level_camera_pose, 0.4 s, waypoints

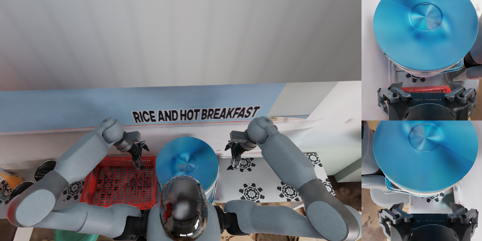R 220 949 405, -29 96 -1, 2 1 100, 101. L -175 969 415, 39 92 -2, -2 -2 -100, 101. Camera 1395, -1 83 56, 100 1 0
R555737351471596499502501600101 L456742354539592498498498400101

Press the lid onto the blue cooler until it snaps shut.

done
